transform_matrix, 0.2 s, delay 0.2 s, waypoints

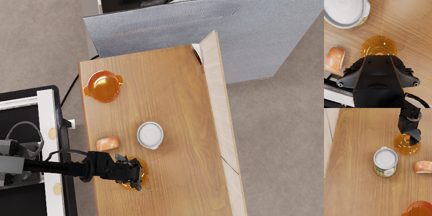R 283 -55 48, 1 -2 -100, 47 -88 3, 39. Camera 364 -52 915, 2 17 -99, 99 -12 0
matrix: 0.883 0.470 0.014 0.283 0.470 -0.882 -0.022 -0.055 0.002 0.026 -1.000 0.048; gripper: 0.039

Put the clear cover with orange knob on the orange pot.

matrix: 0.887 0.461 0.015 0.282 0.462 -0.887 -0.020 -0.057 0.004 0.024 -1.000 0.042
